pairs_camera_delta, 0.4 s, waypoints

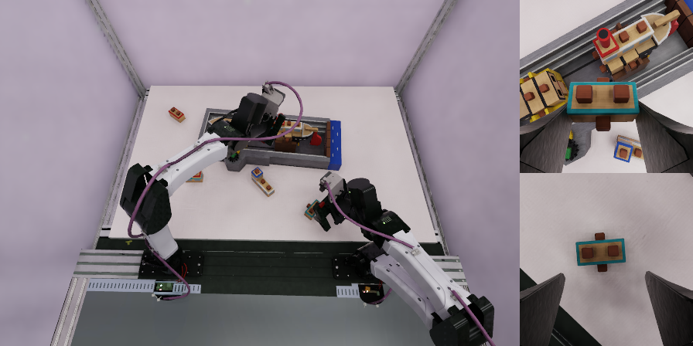R 209 113 911, -52 -16 84, 72 -61 33, 86. L 22 -150 908, 44 -38 81, 82 54 -19, 63. Camera 935, -2 -48 -88

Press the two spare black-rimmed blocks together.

R: position x=-8 y=+4 z=+6 rotation rx=+0.4 ry=-1.5 rz=-2.7 grip=+1 | L: position x=+0 y=+3 z=+5 rotation rx=-0.5 ry=-0.4 rz=+0.3 grip=-41
